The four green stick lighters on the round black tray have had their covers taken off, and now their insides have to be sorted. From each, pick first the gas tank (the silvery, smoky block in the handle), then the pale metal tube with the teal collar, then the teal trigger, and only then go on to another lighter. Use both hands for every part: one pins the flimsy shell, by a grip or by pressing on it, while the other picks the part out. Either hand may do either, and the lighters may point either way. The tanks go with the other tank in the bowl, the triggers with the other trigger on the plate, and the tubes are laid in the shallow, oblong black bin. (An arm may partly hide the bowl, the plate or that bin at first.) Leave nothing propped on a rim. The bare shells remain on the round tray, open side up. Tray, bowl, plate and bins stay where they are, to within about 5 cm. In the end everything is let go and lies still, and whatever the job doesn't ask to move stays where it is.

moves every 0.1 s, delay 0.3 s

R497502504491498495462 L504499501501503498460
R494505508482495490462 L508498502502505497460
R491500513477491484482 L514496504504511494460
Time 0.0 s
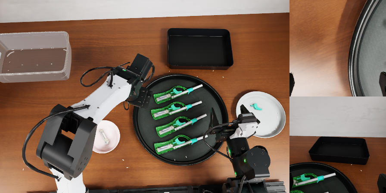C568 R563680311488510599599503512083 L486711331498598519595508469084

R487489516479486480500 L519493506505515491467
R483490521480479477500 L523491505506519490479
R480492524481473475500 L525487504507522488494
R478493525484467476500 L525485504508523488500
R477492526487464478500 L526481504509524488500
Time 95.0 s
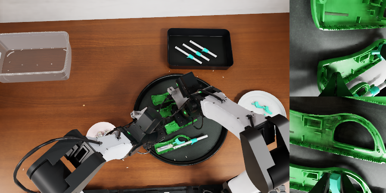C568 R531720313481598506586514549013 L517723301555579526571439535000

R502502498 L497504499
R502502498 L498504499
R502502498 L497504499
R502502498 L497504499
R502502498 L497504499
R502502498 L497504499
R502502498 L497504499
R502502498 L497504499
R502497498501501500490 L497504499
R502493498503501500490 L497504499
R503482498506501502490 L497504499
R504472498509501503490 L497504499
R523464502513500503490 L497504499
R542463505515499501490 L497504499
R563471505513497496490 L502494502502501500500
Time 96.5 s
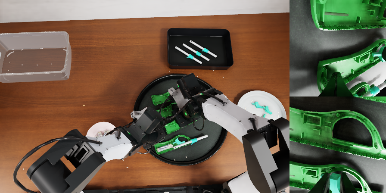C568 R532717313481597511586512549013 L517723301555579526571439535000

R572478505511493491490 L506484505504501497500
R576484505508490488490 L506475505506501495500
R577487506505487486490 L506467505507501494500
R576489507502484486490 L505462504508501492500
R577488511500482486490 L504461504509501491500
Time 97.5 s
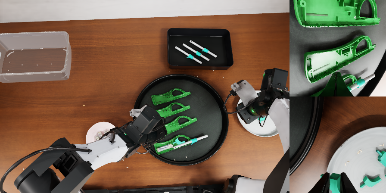C568 R595711318500599515582491556013 L517716301558575530568434532000

R501511510496491503490 L503482502505501496500
R499501510500495503490 L503483502504501496500
R499496510502497502490 L503483501504501496500
R499493509502498502490 L503486501504501497500
R499493509502499502490 L501493500
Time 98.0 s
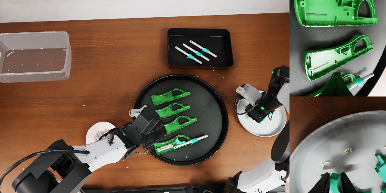C568 R599721318497600503575500566013 L517714301559575531568433531000

R498493509503499502490 L501498499
R498494508502499502490
R498495507 L501498500
R497496506
R497499503
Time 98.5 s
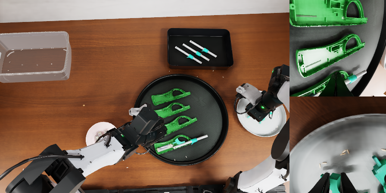C568 R599720319497600504574500567013 L517711301561572532567431529000

R496500501
R497500501
hold
hold
hold
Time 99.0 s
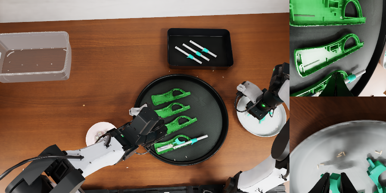C568 R599719320495600505574500568013 L518711301561572533566431528000

hold
R501500500500500500540 L500500500500500500522
R501500500501500500540 L500500500500500499522
R500492500503500498527 L500500497505507503515
R500485499505500497500 L499500493511515508500
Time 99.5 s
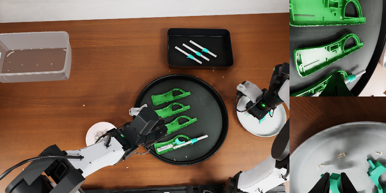C568 R599719320495600505574501568028 L518711301561572533566431528007

R497467497512498497500 L499499489517523512500
R495452495519495497500 L498500487521529515500
R473450489523484501500 L498501488524532516500
R453457483524474504500 L498502489525534517500
R434476479520464508500 L497502488526535517500
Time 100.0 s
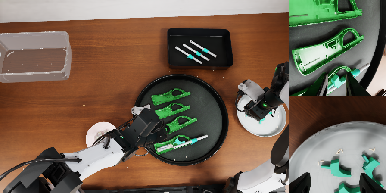C568 R598711321497599515572492568054 L518710299561573531575434506021

R424489479518458511500 L498501489526535517500
R418500479515453514500 L498500489526535517500
R417504477514452516500 L498501489526536517500
R416505477513450518500 L498500490526536516500
R416504476512450519500 L499500491526537515500
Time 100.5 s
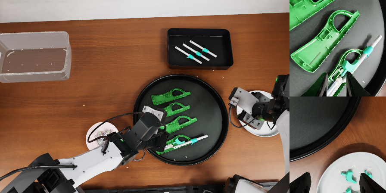C568 R577700313477591534542477588054 L517710294559576527578456455021

R418508474507451521500 L499501490525537515500
R421514470501453523500 L498502489525538515500
R438525467493463521500 L497506488519531513500
R453529467489472519500 L496510488513525512500
R472526474488483513500 L495515490506515510500
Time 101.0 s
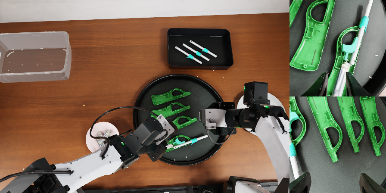C568 R544703306440579514486473595054 L516710290556579524552489415021

R484521479489491508500 L495516493501509508500
R492510488495496505500 L496514495499504505500
R495503493498498503500 L496513496498502504500
R496500494 L497510497497501503500
R496500495 L498509497497500503500
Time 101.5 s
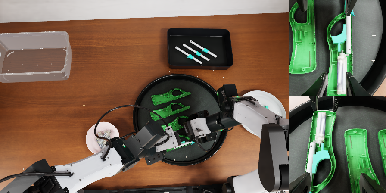C568 R534714297428568486468486594054 L516712288553581523534504406021

R496501495 L498509497497500503500
R496501495 L498508498497500503500
R497501494 L499506498
R499501494 L501502499
R500501496
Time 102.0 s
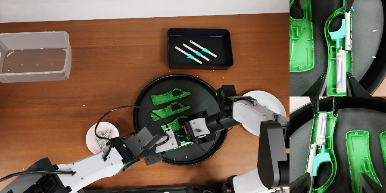C568 R533714297428567486467485593054 L515714287551583521533503406021

R500501498 L502498501
L502498501
L503497501
L503497501
L503497501
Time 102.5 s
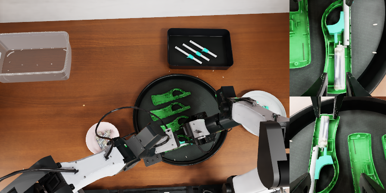C568 R533714296427567485467486593054 L514715286550584520533503406021

L503497502
L502498501
hold
hold
hold
R500506497496500500500 L498505500499500501500
